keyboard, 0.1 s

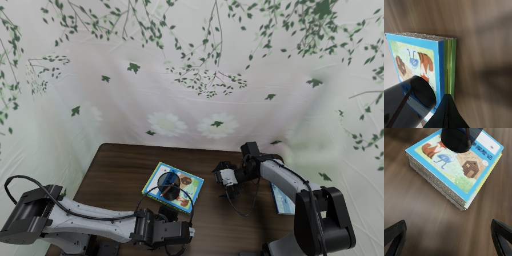R 129 719 358, -71 70 3, -26 -31 91, 97. L -53 744 241, 23 77 60, -29 64 -71, 0. Camera 826, 2 73 68, 100 -3 0

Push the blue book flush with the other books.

-
